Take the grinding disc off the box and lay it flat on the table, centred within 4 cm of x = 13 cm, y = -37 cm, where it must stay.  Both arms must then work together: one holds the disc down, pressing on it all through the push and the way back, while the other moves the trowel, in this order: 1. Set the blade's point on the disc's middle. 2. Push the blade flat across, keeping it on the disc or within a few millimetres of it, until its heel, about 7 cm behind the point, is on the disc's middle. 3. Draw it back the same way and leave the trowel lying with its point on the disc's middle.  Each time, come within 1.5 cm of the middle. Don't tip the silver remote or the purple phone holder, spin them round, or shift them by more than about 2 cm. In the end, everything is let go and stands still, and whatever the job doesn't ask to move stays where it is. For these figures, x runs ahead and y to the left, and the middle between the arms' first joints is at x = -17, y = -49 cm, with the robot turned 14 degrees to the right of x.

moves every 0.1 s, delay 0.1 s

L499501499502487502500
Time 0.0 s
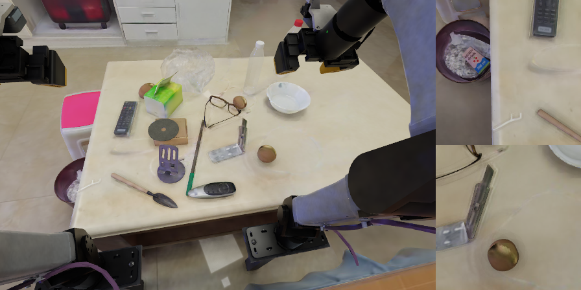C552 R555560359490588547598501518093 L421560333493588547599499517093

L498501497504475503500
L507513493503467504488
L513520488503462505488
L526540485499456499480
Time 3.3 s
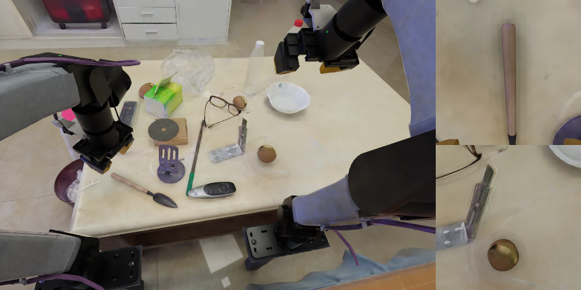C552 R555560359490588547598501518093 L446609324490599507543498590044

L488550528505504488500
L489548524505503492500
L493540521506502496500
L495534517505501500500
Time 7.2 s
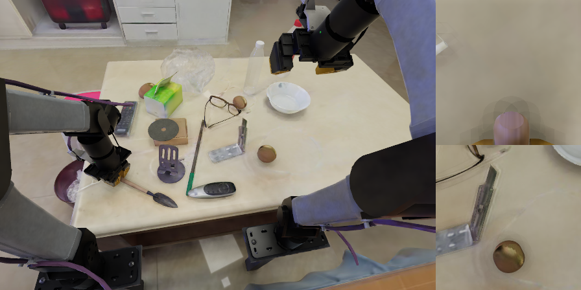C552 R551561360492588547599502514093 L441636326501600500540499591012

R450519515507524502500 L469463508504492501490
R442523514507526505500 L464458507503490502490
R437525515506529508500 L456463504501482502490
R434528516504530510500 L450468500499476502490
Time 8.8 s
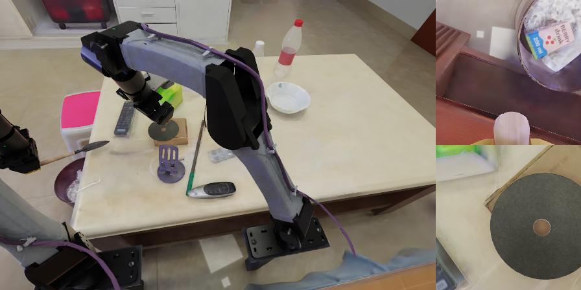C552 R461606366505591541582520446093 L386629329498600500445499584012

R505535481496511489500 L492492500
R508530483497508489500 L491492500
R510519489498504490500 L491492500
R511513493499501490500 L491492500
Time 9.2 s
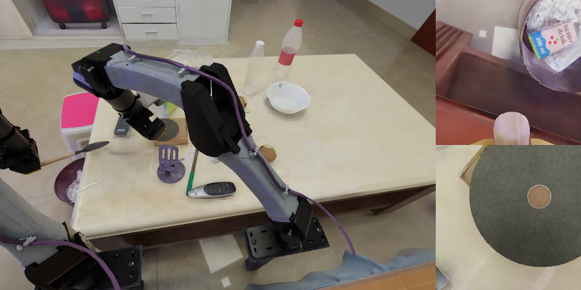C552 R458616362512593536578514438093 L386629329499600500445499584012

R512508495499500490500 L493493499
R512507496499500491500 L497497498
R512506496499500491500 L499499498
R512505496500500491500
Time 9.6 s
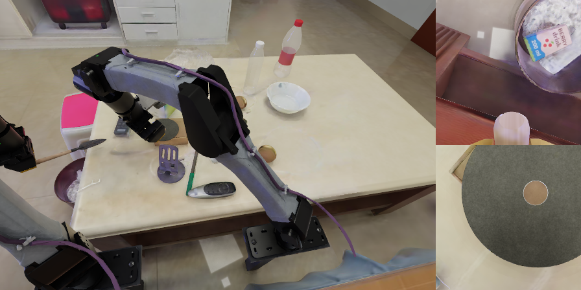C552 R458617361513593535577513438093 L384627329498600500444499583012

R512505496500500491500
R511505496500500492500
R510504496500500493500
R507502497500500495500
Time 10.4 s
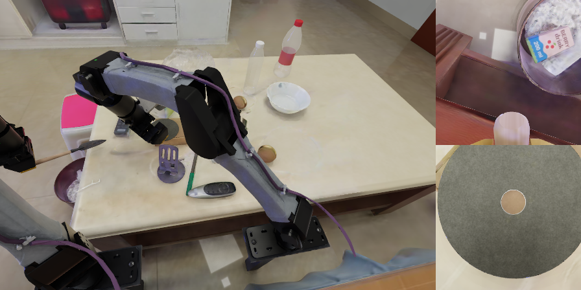C552 R461619360520591535578507438093 L384627329498600499444500583012

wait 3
R499502501
R499505502
R500509503499501500500
R501512505498501500500
R501516506498502499500
R501517508497502499500
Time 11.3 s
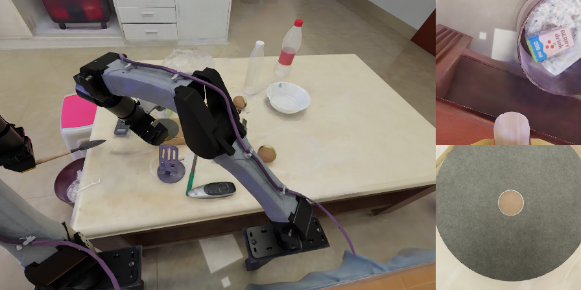C552 R461620360521591535578505438093 L384627329498600499444500583012

R501516507498502500500
R504515506497502499500
R506513506497502499500
R506515506497502499500
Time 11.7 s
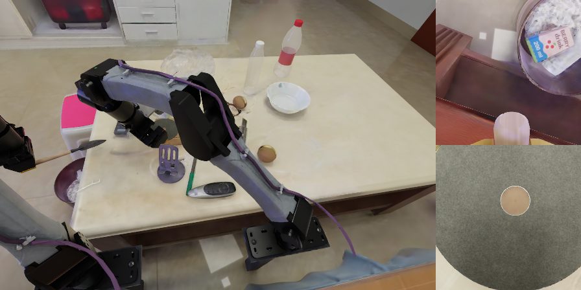C552 R460624361523591534578503437093 L384627329498600499444500583012

R506514506497502499500
R505512505497502499500
R505510504
R505508504
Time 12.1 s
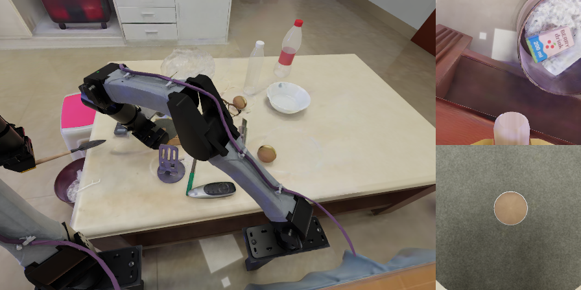C552 R461627361525591532577501437093 L384627329498600499444500583012

R504505504
R504504504
R504504504
R504504504
R504504503
R502504501
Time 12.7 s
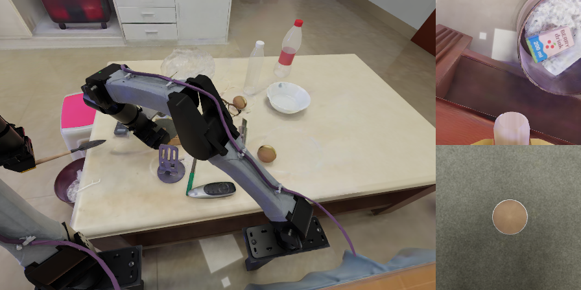C552 R462628362526591532577500436093 L384627329498600499444500583012

R500504498
R498503498
R498501499
R497500500
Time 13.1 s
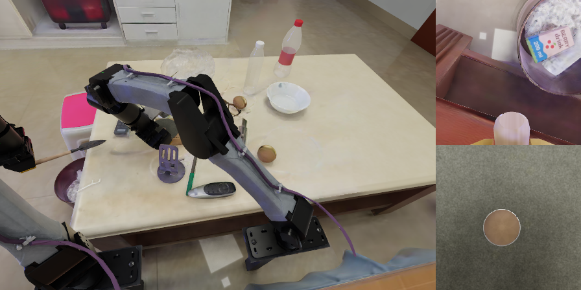C552 R463629362527592530576499435093 L384627329498600499444500583012

R498499500
hold
hold
hold
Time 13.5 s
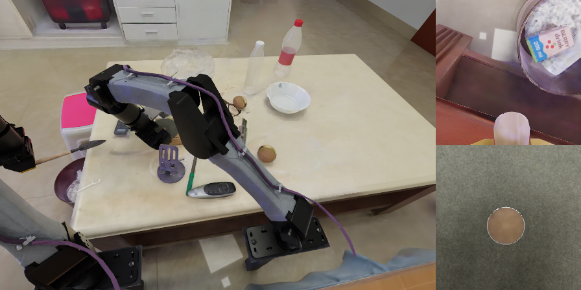C552 R463629362526592530576500435093 L384627329498600499444500583012

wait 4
R501499501
R501499501500499500492
R500498501500499500492
R499497501501500500484
R499496501501500500486
R499496501501500500487
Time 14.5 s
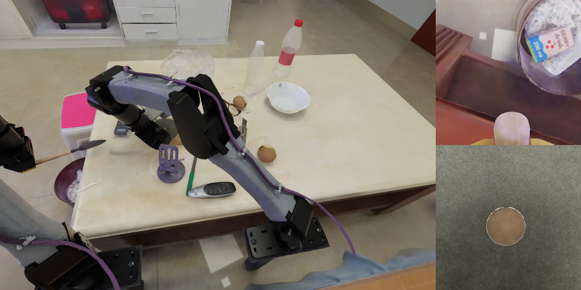C552 R463630362526592530576499436086 L384627329498600499444500583012

R499496502501500500492
R500496502501500500492
R498489502502498501492
R498482502502497502490
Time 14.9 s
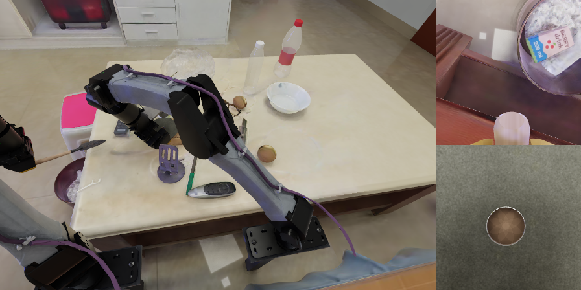C552 R463629362525592530577500436086 L384627329498600499444500583012

R495475502503493502490
R491469502504490503490
R483462498504483504490
R476458495504477504490
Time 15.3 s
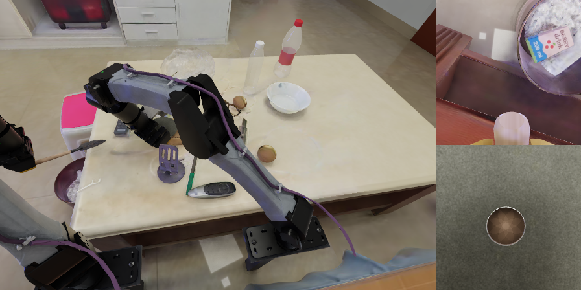C552 R462628363524592531580499440086 L384627329498600499444500583012

R466461486504470504490
R459467479503466504490
R455475470504466505490
R453480466504467507490
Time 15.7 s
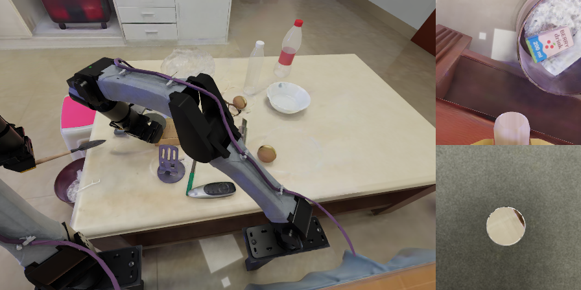C552 R454622358515592536593499464086 L384627329498600499444500583012

R457485459504470508490
R460489454504473508490
R466496455503476509490
R469500458503479509490
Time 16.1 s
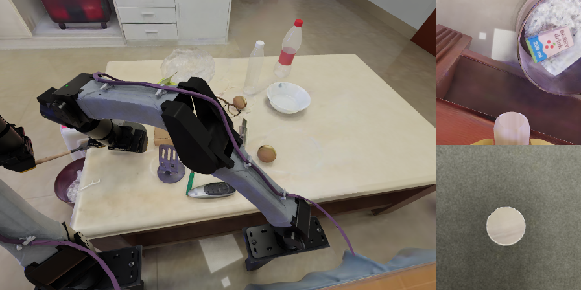C552 R444622344503592540600500494086 L384627329498600499444500583012

R477505468502484509490
R482508476502488509490
R490513485501493507490
R496518489500496505490
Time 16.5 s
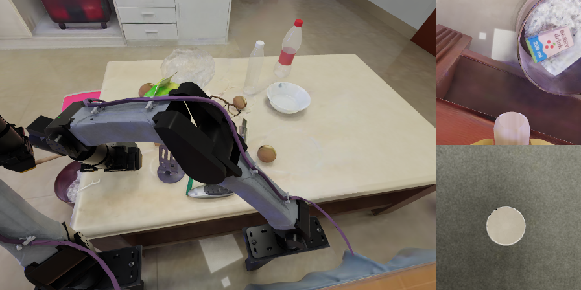C552 R442628334498592540599498510085 L384627329498600499444500583012

R497513493500498504490
R498509495500499504490
R496501496500500504490
R497499495500500504490
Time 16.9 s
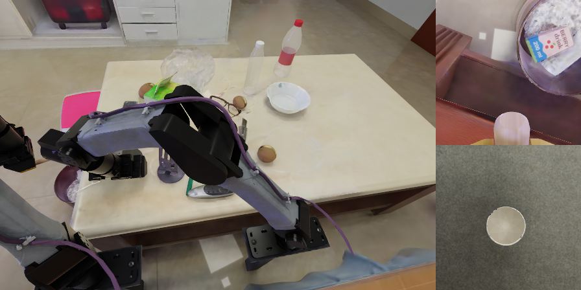C552 R445635332499592539599496511085 L384627329498600499444500583012

R495496496500500504490
R495496496500500504490
R494496496500499504490
R494496496500500504490
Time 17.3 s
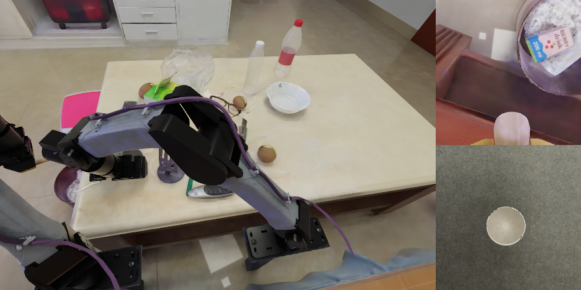C552 R445635332499592539599496511085 L384627329498600499444500583012

R494495496500500504490
R495496496500500504490
R496496496500500503490
R497495498500500503490
R497494500
R499495500
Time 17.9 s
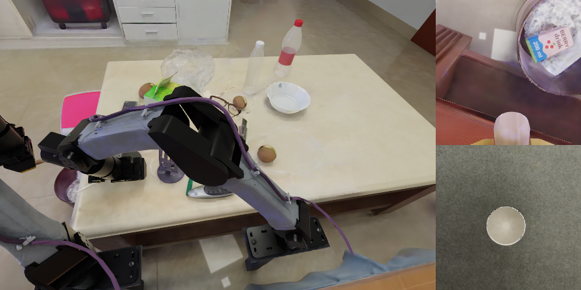C552 R444635331497592539599498512085 L384627329498600499444500583012

R499497501
R500500501
hold
hold
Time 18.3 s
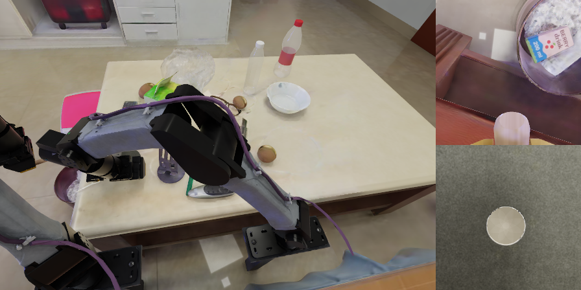C552 R444634331496592539599499512085 L384627329498600499444500583012

R501501500500500500514 L500500500500500500507
R501501500500500500508
R501501500500500500506
hold
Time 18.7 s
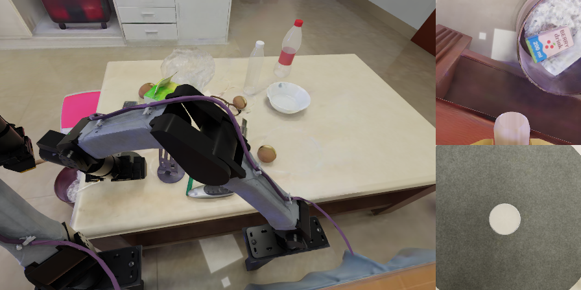C552 R444634331496592539599499512092 L384627329498600499444500583013

hold
hold
R498495501500500501500 L501497503501505501500
R495490501500500502500 L501494506503509503500
R495489501500500502495 L507495509503518503500
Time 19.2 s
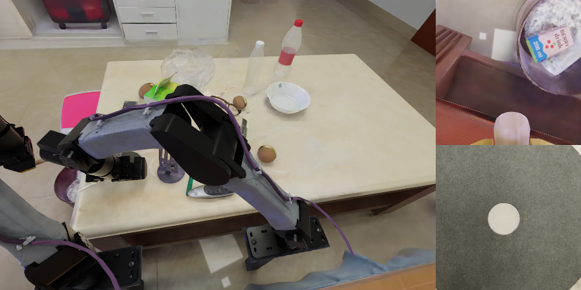C552 R444634331496592539599499512092 L384627329498600499445500584013

R494489501500500502495 L513496512503525503500
R495492500500501502494 L522497511502530503500
R497495499500501501494 L529499510502533502500
R499497498500500500494 L528502505501527501500
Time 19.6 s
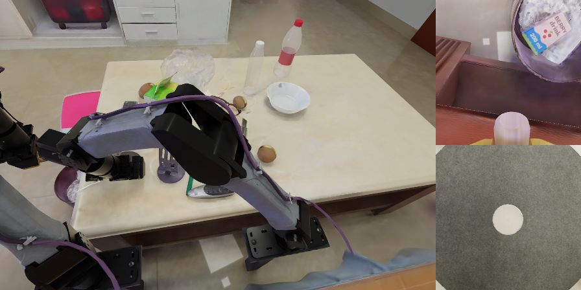C552 R443634331495592539599500511085 L387628332496600501465497594013

R498497498500500500494 L524506503500521501500
R498498498500500500494 L516508500500510500500
R497499498500499500494 L511509497500503499500
R496502498500499501494 L508506495
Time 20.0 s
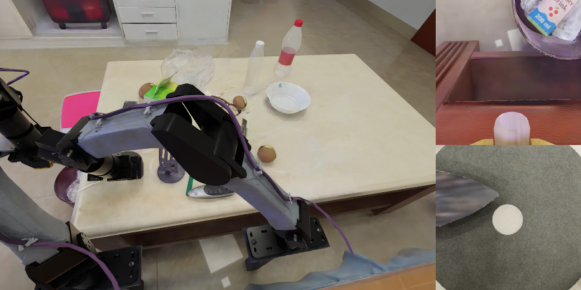C552 R443634331495592539599501511076 L393630333497600501483498598013

R495504498500499501494 L508505494499500499500
R495508498500499501494 L508503494
R496512498500499501494 L507501495
R498516498500499499494 L507501495
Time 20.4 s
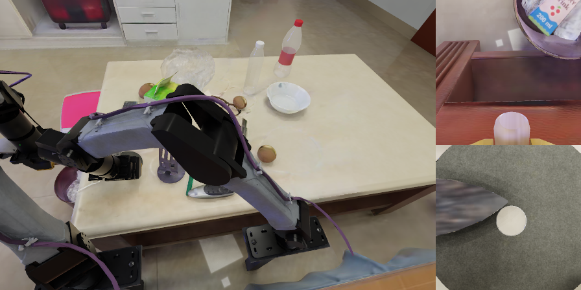C552 R443634331494592540599502511068 L393631333497600501483498599013

R500518497500499498494 L507501495
R502516497500499497494 L507501495
R505516496499499496494 L507501495
R505515497499499496494 L505500496
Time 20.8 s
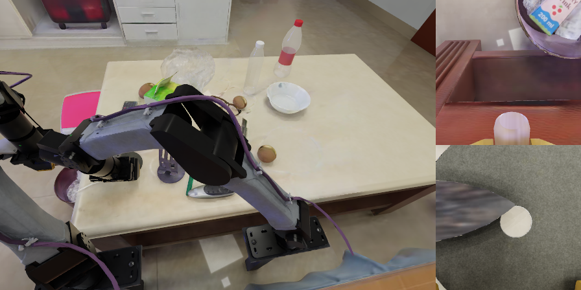C552 R442635331493592540599503511059 L394632332498600500483499599013

R503513497499499496494 L503498499
R502513498499499497494 L502496501
R502512498499499497494 L501497501
R502512498500499497494 L501498501
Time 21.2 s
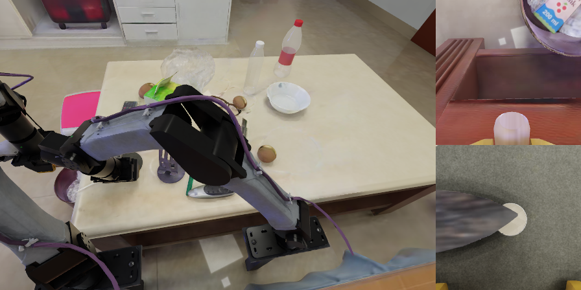C552 R443636331494592540599502511050 L395631332498600500483500599013

R502512498500499497494
R502512498500499497494
R502512498500500497494
R503510499500500497494
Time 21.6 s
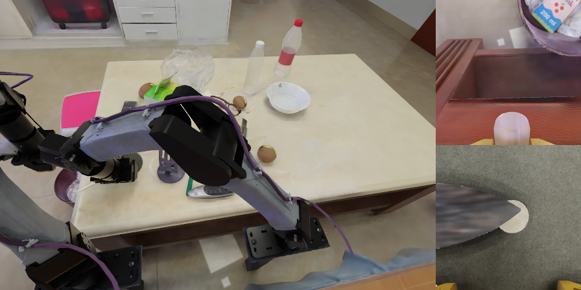C552 R443636331494592540599502511042 L395631332497600501483499599013

R502510499499500498494
R501510499499500498494
R501509499499500498494
R501509499498500498494
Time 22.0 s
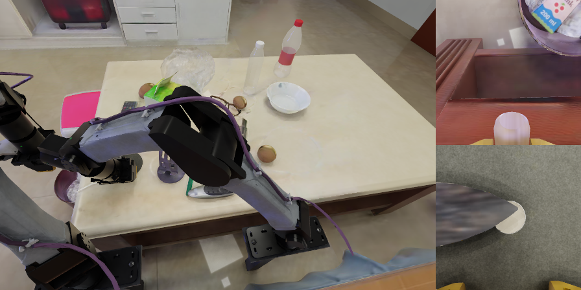C552 R443636331495591541599501512034 L395631332497600501483499599013

R502509499498500498494
R502509499498500498494
R503509499498500498494
R503509499498500498494
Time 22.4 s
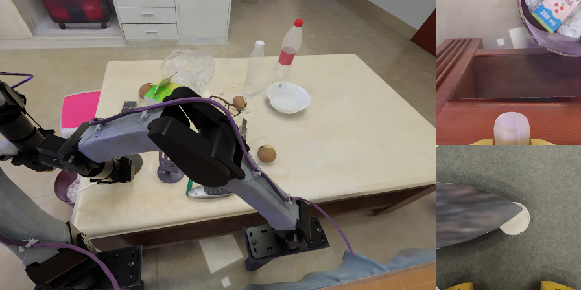C552 R443636331495591541599501512026 L395631332497600501483499599013

R503509498497500498495
R503509498497500498500
R503509498497500498500
R503509498497500498500
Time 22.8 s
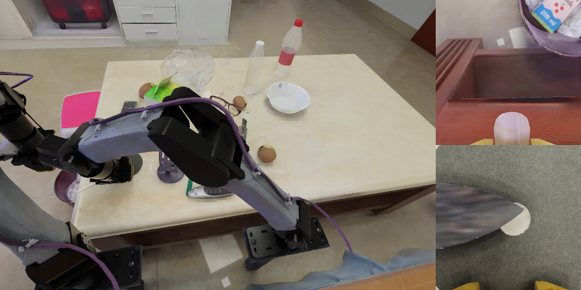C552 R443636331495591541599501512021 L395631332497600501483499599013

R503509498497500498500 L501502500
R503509498497500498500 L501503500499500501500
R503509498497500498500 L502506501499500502500
R503509498497500498500 L502509502499500504500
R503509498497500498500 L500509502500499505500
R503509498497500498500 L496507502500499505500
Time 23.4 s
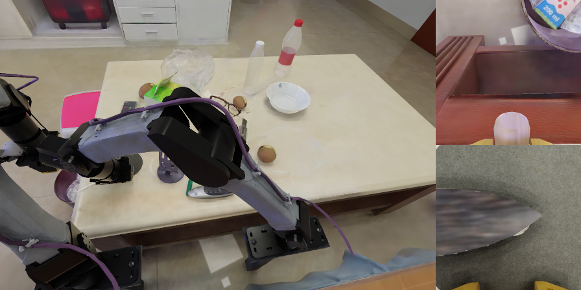C552 R443636331495591541599501512021 L397633332498600500484500599013

R503509498497500498500 L492503502500499505500
R503509498497500498500 L490501502500499505500
R503509498497500498500 L491501502500499505500
R503509498497500498500 L491501502500499505500
R503509498497500498500 L491501502500499505500
R503509498497500498500 L491501502500499505500
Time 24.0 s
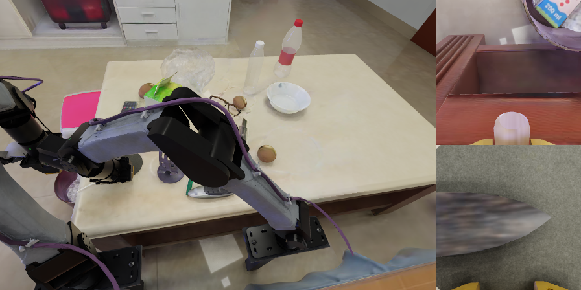C552 R443636331495591541599501512021 L398634332497600499483500599013

R503509498497500498500 L492501501500499504500
R503509498497500498500 L494501500
R503509498497500498500 L497501500
R503509498497500498500
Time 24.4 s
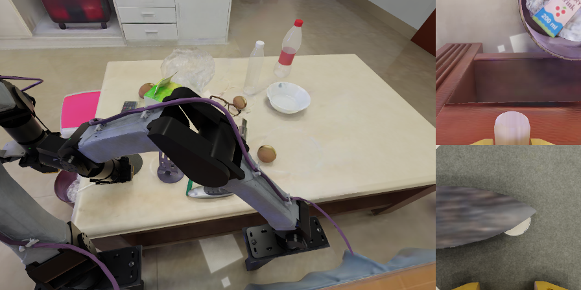C552 R443636331495591541599501512021 L396634332494600500483499598013

R503509498497500498500
R503509498497500498500 L501501499
R503509498497500498500 L501501499
R503509498497500498500 L501501499
R503509498497500498500 L501501499
R503509498497500498500
R503509498497500498500
R503509498497500498500
R503509498497500498500 L502501501
R503509498497500498500 L504501502
R503509498497500498500 L506501504499501500500
R503509498497500498500 L508501505499502500500
R503509498497500498500 L512501508499504500500
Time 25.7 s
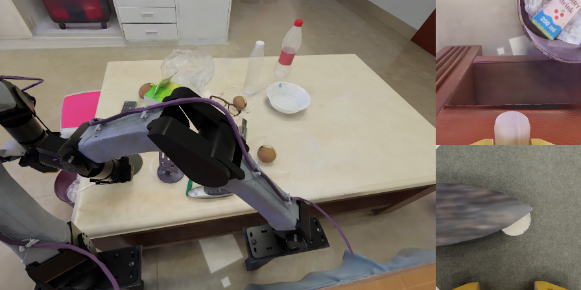C552 R443636331495591541599501512021 L396634333492600500483499599013

R503509498497500498500 L515501509499505500500
R503509498497500498500 L516501509499505500500
R503509498497500498500 L516501508499506500500
R503509498497500498500 L515501508499506500500
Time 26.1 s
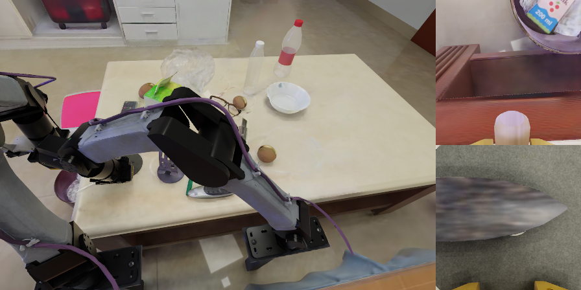C552 R443636331495591541599501512021 L400633336491600500489499599013

R503509498497500498500 L515501507499506500500
R503509498497500498500 L516501506499507500500
R503509498497500498500 L517501506498508500500
R503509498497500498500 L517501506498508500500
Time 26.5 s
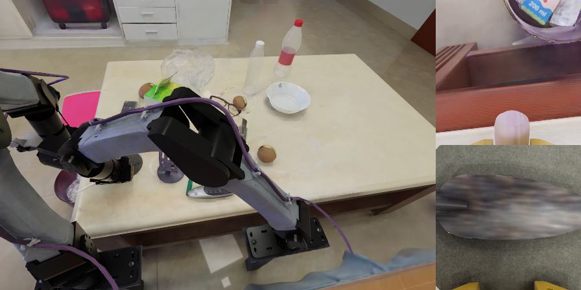C552 R443636331495591541599501512021 L404633339489599500495499600013

R503509498497500498500 L517501505498509500500
R503509498497500498500 L515501504498508500500
R503509498497500498500 L513501503498507500500
R503509498497500498500 L510501502498505500500
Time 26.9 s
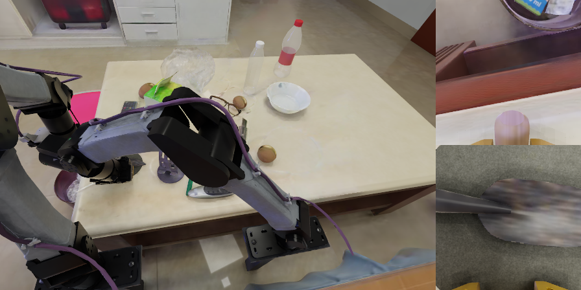C552 R443636331495591541599501512021 L409633341488599500502500600013

R503509498497500498500 L509501501498504499500
R503509498497500498500 L504501499498502500500
R503509498497500498500 L501501497498500500500
R503509498497500498500 L496501496498498500500
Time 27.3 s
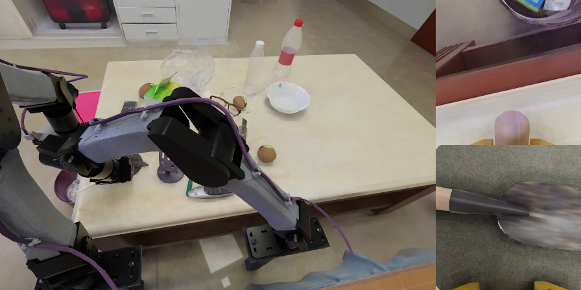C552 R443636331495591541599501512021 L411633342487599501505500600013

R503509498497500498500 L493501494498496500500
R503509498497500498500 L489500492498495501500
R503509498497500498500 L485500490498493501500
R503509498497500498500 L481500488498493501500
R503509498497500498500 L481500487498493501500
